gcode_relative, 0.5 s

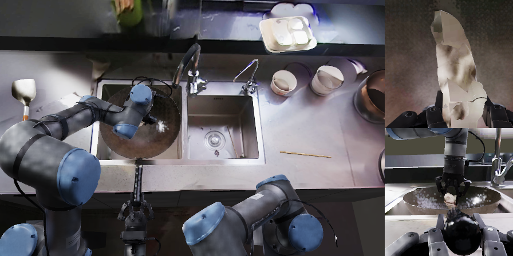R 158 117 259, 100 0 0, 0 -100 0, 36. L 498 120 182, 8 9 -99, -27 -96 -11, 42. Camera 0 0 1396, 36 -9 -93, -4 -100 8

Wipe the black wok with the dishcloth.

T1 G91 G1 X0.0 Y0.0 Z0.0 A0.0 B0.0 C0.0 S0.0
T2 G91 G1 X-9.1 Y-18.8 Z0.5 A-5.9 B1.7 C-13.7 S2.0
